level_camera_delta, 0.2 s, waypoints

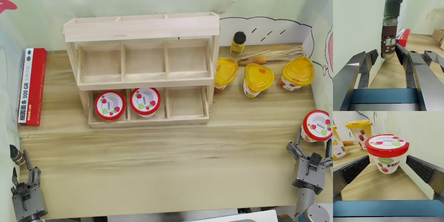R 483 1224 340, 34 39 85, 93 1 -37, 92. L -474 1227 264, -39 25 88, 91 0 41, 41. Camera 1277, 0 95 32, 100 0 0

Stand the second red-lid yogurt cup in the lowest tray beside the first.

R502503506500500500502 L500500500500500500494
